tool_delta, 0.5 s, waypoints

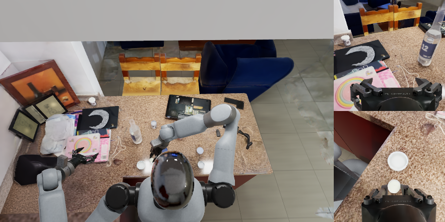R -96 1241 422, -37 90 -23, -53 -1 85, 31. L -454 1099 435, 29 60 75, 94 -1 -35, 102. Camera 1272, 0 84 55, 100 0 0

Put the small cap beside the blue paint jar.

R495501508500500501469
